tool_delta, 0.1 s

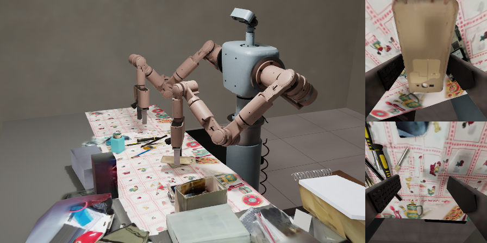R -227 765 2131, -1 100 -2, -39 2 92, 82. L -21 795 1685, 0 100 -1, 10 0 100, 74. Camera 852, 0 34 94, 100 0 0

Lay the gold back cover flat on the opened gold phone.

R500500500500500500499 L491544507499500462489
